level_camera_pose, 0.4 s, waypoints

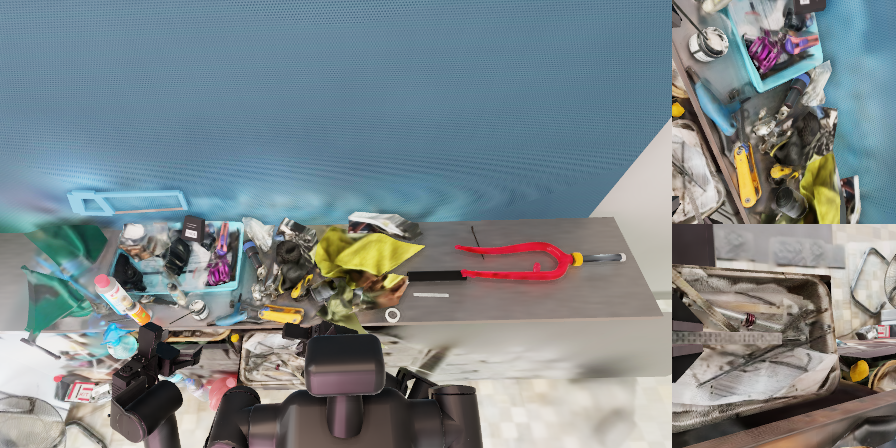R -155 1344 425, -52 85 3, 6 0 100, 10. L -439 1085 380, 32 59 74, 92 0 -40, 107. Camera 1482, -2 82 57, 100 3 0
R461836356448585503506500600010 L390771345532559574592500460107

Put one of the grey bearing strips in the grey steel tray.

R454850356448585503506501600000
